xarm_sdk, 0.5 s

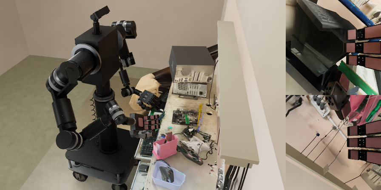R 536 -298 224, 63 -4 -77, 22 97 12, 43, tips -24 93 159, -32 134 162, -35 156 139, -33 175 112. L 341 303 -100, 31 -68 -66, -95 -19 -25, 36, tips -23 -98 156, -30 -137 154, -39 -153 126, -38 -172 100. Camera 864 -1477 1323, -28 78 -56, 94 34 0
right.set_servo_cartesian([535.6, -297.6, 223.8, 170.9, 38.4, 161.7])
right.set_gripper_position(309)
right.move_thumb(-23.6, 92.7, 159.5)
right.move_index(-31.6, 134.2, 162.1)
right.move_middle(-35.4, 156.1, 138.8)
right.move_ring(-33.3, 174.9, 112.1)
left.set_servo_cartesian([340.7, 303.1, -99.8, -159.7, -45.0, -93.2])
left.set_gripper_position(251)
left.move_thumb(-22.8, -98.5, 156.5)
left.move_index(-30.2, -137.5, 154.1)
left.move_middle(-39.3, -152.7, 126.2)
left.move_ring(-38.1, -171.5, 99.9)

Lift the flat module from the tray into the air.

right.set_servo_cartesian([535.5, -297.5, 223.8, 170.9, 38.4, 161.7])
right.set_gripper_position(303)
right.move_thumb(-23.1, 93.0, 159.0)
right.move_middle(-35.1, 156.8, 139.3)
right.move_ring(-32.9, 175.6, 112.7)
left.set_servo_cartesian([341.1, 303.6, -99.9, -159.6, -44.8, -93.3])
left.set_gripper_position(304)
left.move_thumb(-22.5, -98.5, 156.6)
left.move_index(-28.0, -144.6, 159.8)
left.move_middle(-35.5, -163.8, 134.4)
left.move_ring(-34.6, -182.7, 107.6)
